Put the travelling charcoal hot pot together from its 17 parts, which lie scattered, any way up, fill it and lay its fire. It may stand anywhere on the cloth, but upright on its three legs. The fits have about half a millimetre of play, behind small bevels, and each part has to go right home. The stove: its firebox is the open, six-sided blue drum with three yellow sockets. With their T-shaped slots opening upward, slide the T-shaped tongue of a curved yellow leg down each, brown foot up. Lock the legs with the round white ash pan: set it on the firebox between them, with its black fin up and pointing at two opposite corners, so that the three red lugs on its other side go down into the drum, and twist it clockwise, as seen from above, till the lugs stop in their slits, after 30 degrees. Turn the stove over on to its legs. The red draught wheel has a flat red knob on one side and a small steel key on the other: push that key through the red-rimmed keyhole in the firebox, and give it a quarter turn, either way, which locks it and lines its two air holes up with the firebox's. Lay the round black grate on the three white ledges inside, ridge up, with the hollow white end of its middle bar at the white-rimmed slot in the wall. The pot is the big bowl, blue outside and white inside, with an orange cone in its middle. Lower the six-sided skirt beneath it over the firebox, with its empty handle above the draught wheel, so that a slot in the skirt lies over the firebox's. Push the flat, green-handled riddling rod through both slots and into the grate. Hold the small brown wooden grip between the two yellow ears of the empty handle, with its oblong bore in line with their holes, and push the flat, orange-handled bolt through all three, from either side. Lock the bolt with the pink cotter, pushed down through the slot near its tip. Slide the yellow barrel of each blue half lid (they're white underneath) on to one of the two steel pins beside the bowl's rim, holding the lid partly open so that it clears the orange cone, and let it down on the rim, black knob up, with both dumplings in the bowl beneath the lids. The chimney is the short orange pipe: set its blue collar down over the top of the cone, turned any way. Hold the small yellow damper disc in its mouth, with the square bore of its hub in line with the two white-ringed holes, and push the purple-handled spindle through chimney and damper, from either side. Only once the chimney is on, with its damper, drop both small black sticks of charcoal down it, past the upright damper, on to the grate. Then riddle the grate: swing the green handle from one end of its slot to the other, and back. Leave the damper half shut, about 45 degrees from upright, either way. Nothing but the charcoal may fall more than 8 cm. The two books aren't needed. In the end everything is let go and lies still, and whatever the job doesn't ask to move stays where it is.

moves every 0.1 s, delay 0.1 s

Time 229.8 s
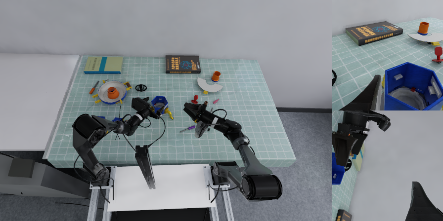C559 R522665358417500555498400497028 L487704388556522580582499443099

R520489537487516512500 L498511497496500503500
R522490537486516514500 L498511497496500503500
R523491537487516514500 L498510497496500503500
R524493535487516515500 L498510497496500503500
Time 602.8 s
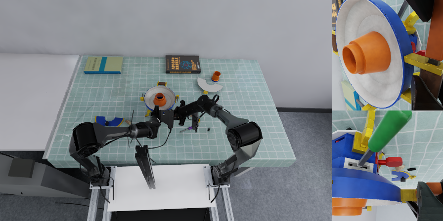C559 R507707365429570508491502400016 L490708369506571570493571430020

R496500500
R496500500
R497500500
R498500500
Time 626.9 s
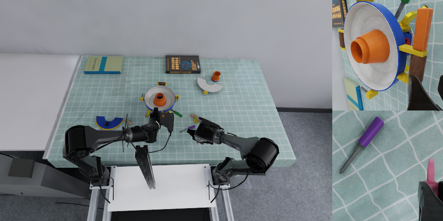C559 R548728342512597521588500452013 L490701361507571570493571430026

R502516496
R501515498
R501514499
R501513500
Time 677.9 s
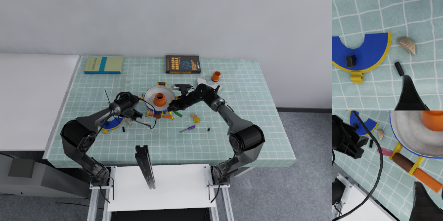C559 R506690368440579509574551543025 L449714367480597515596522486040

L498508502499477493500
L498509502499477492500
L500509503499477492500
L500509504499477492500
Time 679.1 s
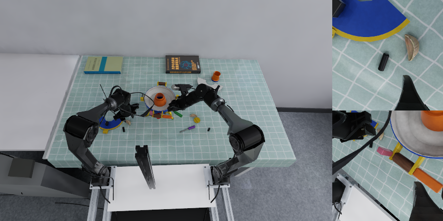C559 R506690368440579509574551543025 L447722370496600503581502559040

L499507502498484496500
L499507501498486496500
L499506500498489497500
L500503500499494498500
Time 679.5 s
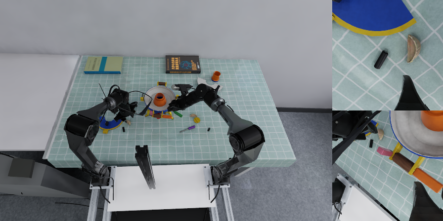C559 R506690368440579509574551543025 L447724371500600501570499571040

L499502499
L499502499
L499502499
L500502499
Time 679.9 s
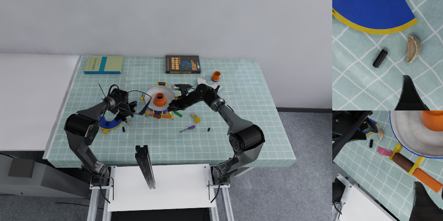C559 R506690368440579509574551543025 L447724371501600501567499574040

L500502499
L499502499
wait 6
L499503500
L498505501
L496510503500501500500
L494513505
L493517506
L493519507501502499500
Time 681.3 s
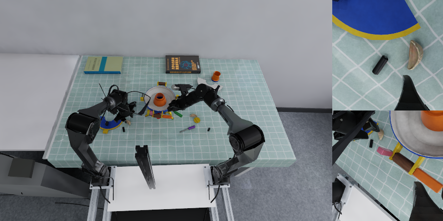C559 R506690368440579509574551543025 L445728373501600500567499574040

L496514505
L498513503
L499512502
L499511501
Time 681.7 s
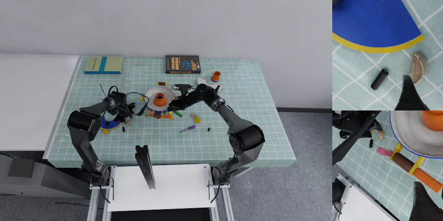C559 R506690368440579509574551543025 L444733374502600501567498574040

L500510500
L501509500
L501509500
L501507500
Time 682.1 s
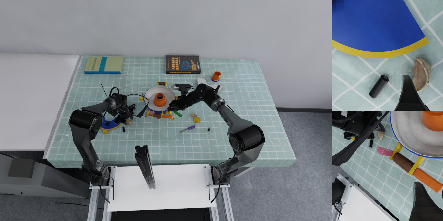C559 R506690368440579509574551543025 L444736374502600501567498574040

L501507500
L501507500
L500506500
L500504500
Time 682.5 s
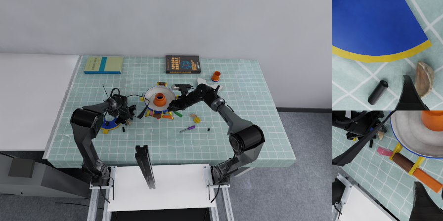C559 R506690368440579509574551543025 L444739374502600501567497574040

L500502499
hold
hold
hold
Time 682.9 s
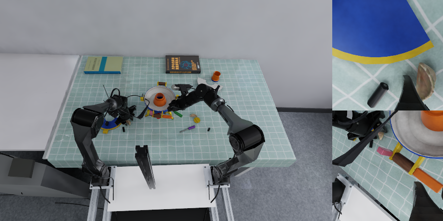C559 R506690368440579509574551543025 L444739374502600501567497574040

hold
L500500500500500500460
L500500500500500500460
L500500500500500500475
L500500499500500500482
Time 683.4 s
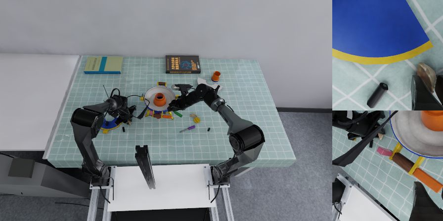C559 R506690368440579509574551543025 L444739374503600502568497574020

L500500499500500500482
L500500500500500500482
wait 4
L500497499
L500494499
L499486499
L499477499
L500470500
L500467501
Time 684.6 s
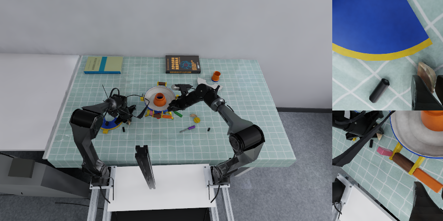C559 R506690368440579509574551543025 L444737374502600501568497574020

L500472501
L500478500
L500485500
L499489501
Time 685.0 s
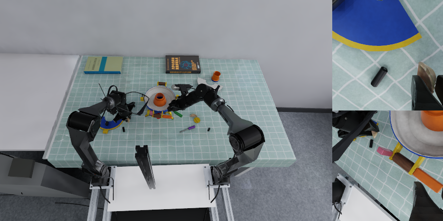C559 R506690368440579509574551543025 L444730374503600501568497574020

L499491501
L500492502
L500492502
L500492502
L500492502
L500492501
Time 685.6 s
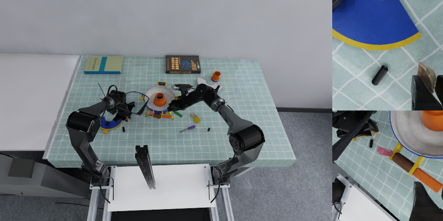C559 R506690368440579509574551543025 L444730374503600501568497574019

L500493501
L500496501
L500498501
L500498501
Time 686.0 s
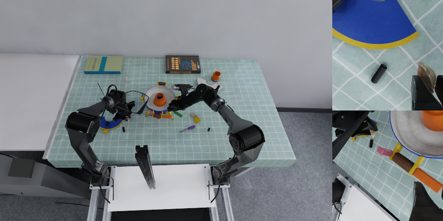C559 R506690368440579509574551543025 L444728374503600502568497573019

L499498500
L499498500
L499498500
L500498500
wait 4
L501493502501502501490
L503489504503504501490
L507476507506508501490
L510465508509513502490
L512453508512516502490
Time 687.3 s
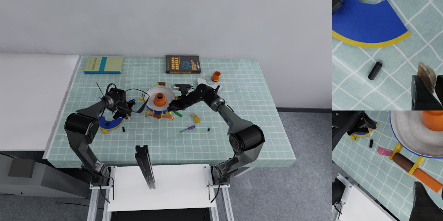C559 R506690368440579509574551543025 L445723376503600506570494571019

L513446508514518502490
L512442504515519503490
L512440502515519503490
L510438498515518504490
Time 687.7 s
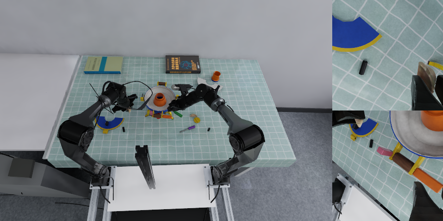C559 R506690368440579509574551543025 L450705379505598521582484555019

L508438495515518504490
L509445496514517505490
L510453500514517505490
L516474512512517507490
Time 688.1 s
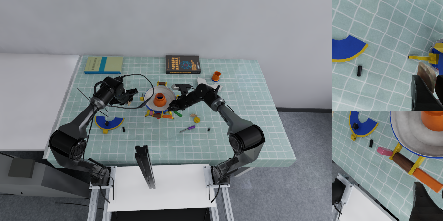C559 R506690368440579509574551543025 L453685378507593535591480536019

L522491523509518508490
L527507530507517508490
L530519534505516508490
L530523534505515508490
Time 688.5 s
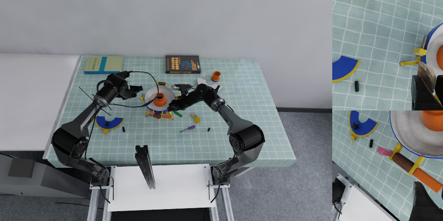C559 R506690368440579509574551543025 L459681383508590542597484517019

L530525532505515508490
L531525532505515507490
L531525530505514507490
L531527528505514506490
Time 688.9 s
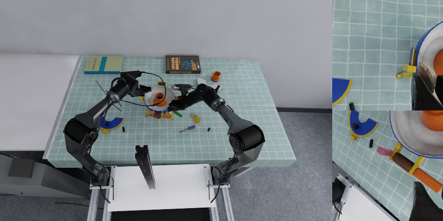C559 R506690368440579509574551543025 L467689392507590543600492502019

L529528525505513506490
L526526522504512505490
L518517515503509503490
L514515511503507502490
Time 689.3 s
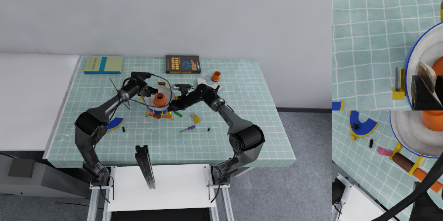C559 R506690368440579509574551543025 L475698398507589545599498490019

L513515509503506502490
L513517509503505502490
L511517507502505502490
L508516505501503501490
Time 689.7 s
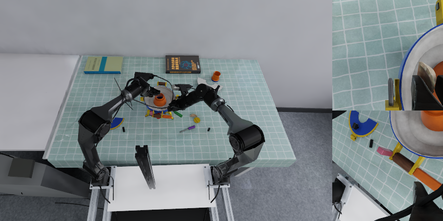C559 R506690368440579509574551543025 L477701401507588546599499485019

L506516503
L505516502
L505516502
L505515502
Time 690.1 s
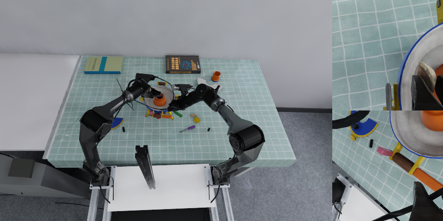C559 R506690368440579509574551543025 L478704401508588546599500484019

L505515502
L504512501
L504510501
L504508501
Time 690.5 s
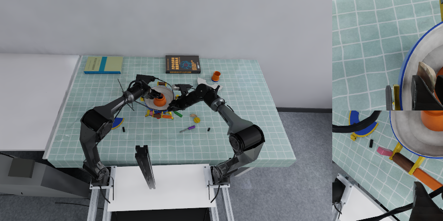C559 R506690368440579509574551543025 L478706401508588546599500484019

L504507501
L504507501
L504506501
L503504501
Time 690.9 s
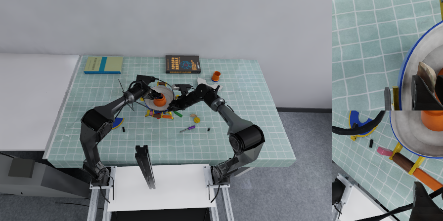C559 R506690368440579509574551543025 L479707401508588546599500483019

L502502500
L501500500
hold
hold
L500500500500500500514
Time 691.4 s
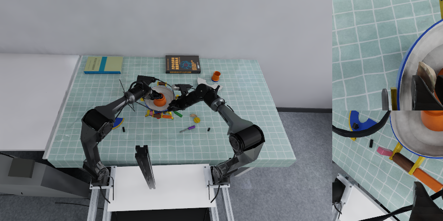C559 R506690368440579509574551543025 L479708401508588546598500483019

L501500500500500500508
L501500500500501500505
hold
hold
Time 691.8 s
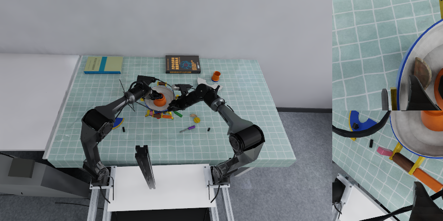C559 R506690368440579509574551543025 L479708401508588546598500483027

hold
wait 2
L500497499
L500494498
L499487495
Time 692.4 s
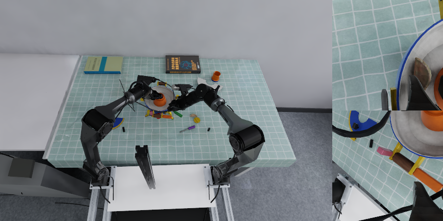C559 R506690368440579509574551543025 L479708402508588547598501482027

L498480492
L498473490
L498468489
L499473490
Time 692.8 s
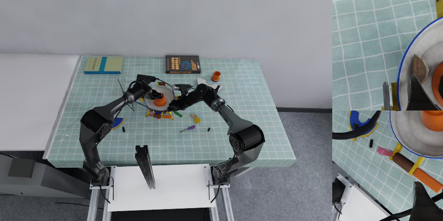C559 R506690368440579509574551543025 L479704400507588546598502482027

L499478492
L499486494
L499490496
L499491497
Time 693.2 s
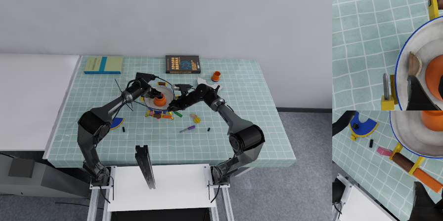C559 R506690368440579509574551543025 L478700398507588546598502482027

L500491497
L500491497
L500492497
L500492497
L499492497
L499492497
L500492497
L499492497
L499492497
L499492497
R503502503501499498526 L499492497
R506505505502498497526 L500493497
R513511509504494492513 L500494498
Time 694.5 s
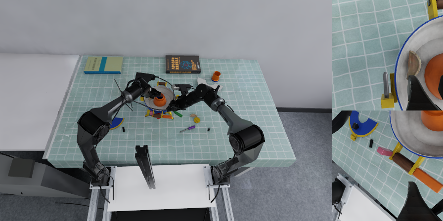C559 R506691368440580509574551543043 L478699398507588546598501482027

R519516513506490488500 L500496499
R527519517507488485500 L500497500
R531521519508486483500 L500497500
R534522519507484482500 L500497500
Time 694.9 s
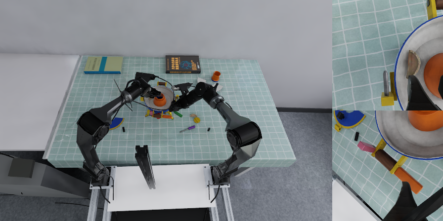C559 R512695372449586509575539554050 L478698398508588546598501482027

R536522519507484481500 L500497499
R538522519505484481500 L500497499
R540520519505484481500 L500497500
R541521518504484481500 L500498500
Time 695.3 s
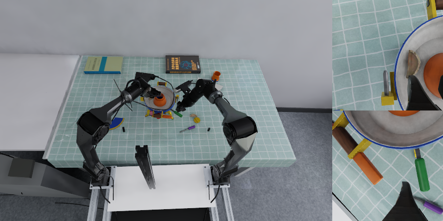C559 R522703378465594507569521569050 L478698398508588546598501482027

R541522516503484481500 L500498500
R531517512501488486500
R530519511501489487500
R530522511500489488500
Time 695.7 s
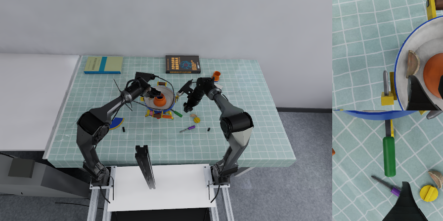C559 R533709382481598504559508580050 L478698398508588546598501482027

R530523511500489488500
R528522510500490489500
R523518509500492491500
R519515507500493493500
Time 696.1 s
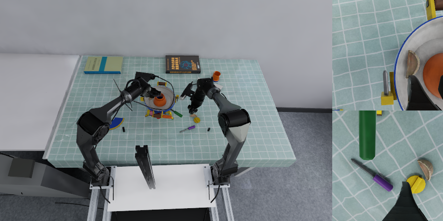C559 R541717384492600501550503587050 L478698398508588546598501482027

R516513507501495494500
R514510507502496495500
R512509506501497496500
R511509505501497496500
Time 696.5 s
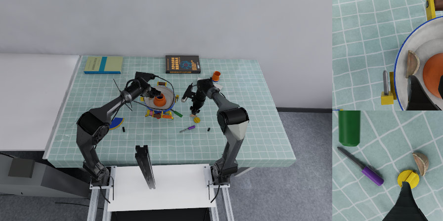C559 R545720385497600500545501589050 L478698398508588546598501482027

R511509504500497496500
R511509504501497497500
R511508504500497497500
R509506503501498498500
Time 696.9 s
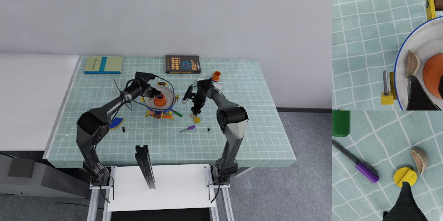C559 R547722385500600499542501591050 L478698398508588546598501482027

R507504503
R505502503
R505502503
R505502502
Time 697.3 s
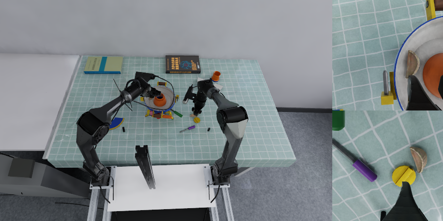C559 R548723386501600499540500591050 L478698398508588546598501482027

R504502502
R505502502
R505502502
R505502502
R504501502
R505501503
R504501502
R503501502
R503501502
R503501502
R503501502
R503501502
R502501501
R502501501
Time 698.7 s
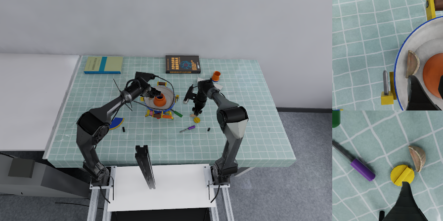C559 R548723386501600500540500591050 L478698398508588546598501482027

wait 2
R499503500
R497505501
R494510502
R492514503
